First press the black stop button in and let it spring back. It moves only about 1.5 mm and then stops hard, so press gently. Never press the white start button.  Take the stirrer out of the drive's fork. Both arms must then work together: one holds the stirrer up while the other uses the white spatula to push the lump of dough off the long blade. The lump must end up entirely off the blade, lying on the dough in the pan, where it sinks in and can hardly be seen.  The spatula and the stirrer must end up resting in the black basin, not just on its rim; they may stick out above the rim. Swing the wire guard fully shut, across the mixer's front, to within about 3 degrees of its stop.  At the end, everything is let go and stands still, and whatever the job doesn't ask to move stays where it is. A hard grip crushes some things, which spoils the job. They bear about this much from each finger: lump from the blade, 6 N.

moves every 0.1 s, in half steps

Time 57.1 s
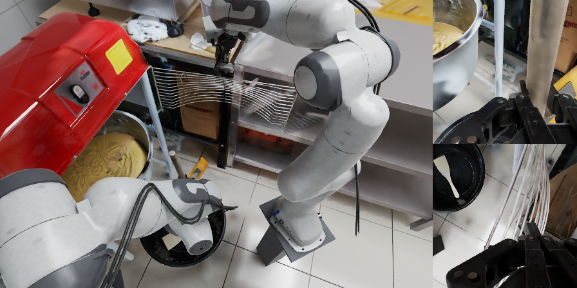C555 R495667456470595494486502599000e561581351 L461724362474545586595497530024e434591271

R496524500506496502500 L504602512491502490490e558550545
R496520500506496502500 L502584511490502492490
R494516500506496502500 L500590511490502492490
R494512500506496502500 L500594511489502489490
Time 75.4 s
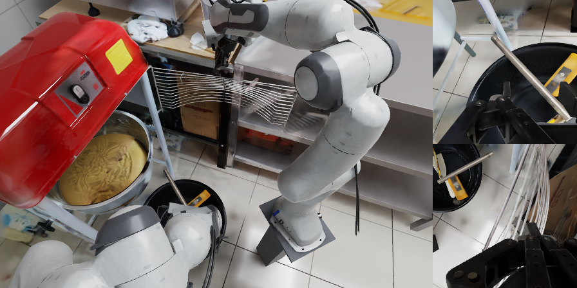C555 R494670456470595496484499599000e561581350 L456767347480562575594535496058e463618265

hold
hold
hold
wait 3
R498500495 L499490487501496498500
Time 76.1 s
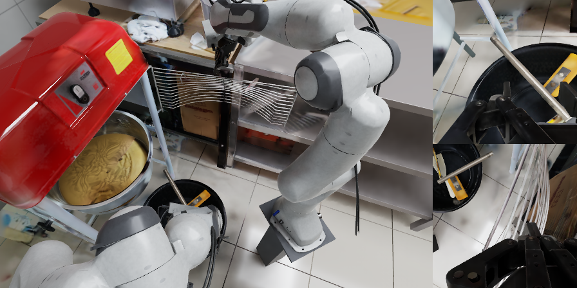C555 R494670456470595496484499599000e561581350 L456767347480562575594535497058e463618264

R496502488 L498480476501492496500
R494502476 L500462453503488493500
R494504466497502501500 L497442433503486493500
R495504462 L495430428505486493500
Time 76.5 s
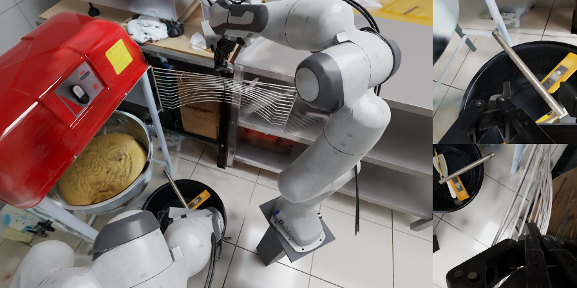C555 R493670454470595496483499599000e561581350 L457767344478563575595531502058e463617262

R493504455 L493416423507486494500
R492502448499504504500 L489408421507484494500
R489502443498504506500 L483406419507484494500e407392487
R484502434499504508500 L483406415505482493500
